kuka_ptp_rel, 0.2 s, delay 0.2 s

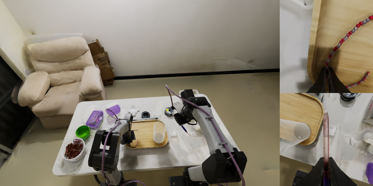R joints 0 80 80 -77 -4 -20, 276 -186 236, 23 8 -97, 35 -94 1, 7. L joints -13 95 51 -45 0 -26, 256 143 43, 1 0 -100, 23 -97 0, 3. Camera -109 57 893, 70 -2 -71, -6 -100 -3

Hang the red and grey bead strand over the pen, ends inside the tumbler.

R: PTP_REL {A1 2.93, A2 0.66, A3 0.29, A4 0.52, A5 0.07, A6 1.09}
R: GRIP(1.7)
L: GRIP(0.0)
